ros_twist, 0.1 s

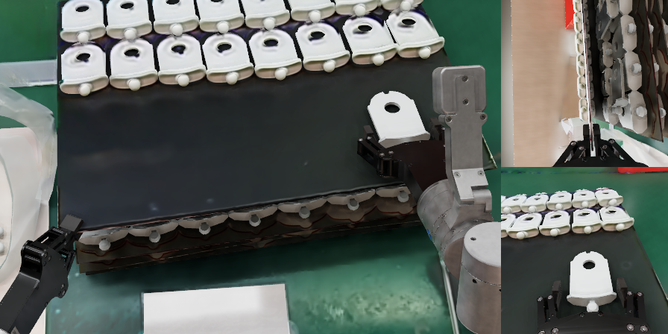R 489 -173 152, 84 4 -54, 4 -100 -2, 70. L 420 201 140, 86 -47 -17, -20 0 -98, 4. Camera 118 40 905, 42 -5 -91, -11 -99 0

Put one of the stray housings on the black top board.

right_twist: {linear: {x: -0.128, y: 0.074, z: 0.056}, angular: {x: 0.06, y: -0.38, z: 0.13}}
right_gripper: {position: 0.070}
left_twist: {linear: {x: 0.000, y: 0.000, z: 0.000}, angular: {x: 0.00, y: 0.00, z: 0.00}}
left_gripper: {position: 0.000}
